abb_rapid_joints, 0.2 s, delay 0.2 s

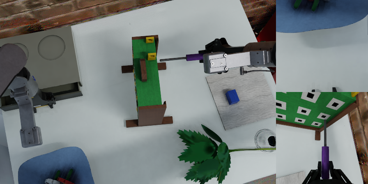R joints 59 79 -82 -101 24 4 33, 453 -256 131, 45 48 -75, 89 -16 42, 17. L joints -82 29 114 -60 29 -55 -46, 471 209 26, -6 1 -100, 6 100 1, 41. Camera 157 14 980, 28 -8 -96, -28 -96 0
T_ROB_R: MoveAbsJ [59.2,79.0,-81.9,-101.1,24.3,3.7,33.4], vmax, fine, tool0;
T_ROB_R: g_MoveTo 16.8;
T_ROB_L: MoveAbsJ [-82.1,29.1,114.3,-60.5,29.1,-55.2,-45.9], vmax, fine, tool0;
T_ROB_L: g_MoveTo 40.9;

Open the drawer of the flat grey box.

T_ROB_R: g_MoveTo 0.0;
T_ROB_L: MoveAbsJ [-83.9,38.8,116.0,-79.0,27.6,-46.8,-50.6], vmax, fine, tool0;
T_ROB_L: g_MoveTo 19.9;
